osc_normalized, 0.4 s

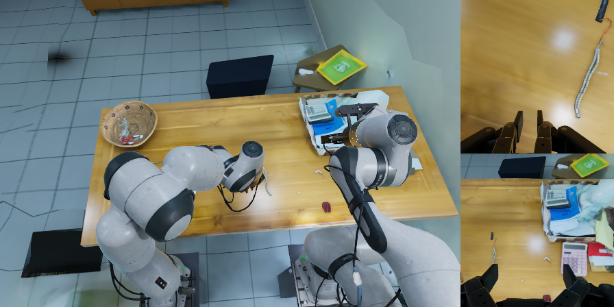R 351 -356 396, 48 1 -88, 1 -100 -1, 89. L 309 -53 92, 0 0 -100, 35 -94 0, 24. Camera -130 39 1227, 48 -2 -88, -7 -100 -2

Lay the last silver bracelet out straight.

[0.000, 0.000, 0.000, 0.000, 0.000, 0.000, -1.00, -0.044, -0.270, -0.065, 0.002, -0.002, 0.117, 0.46]
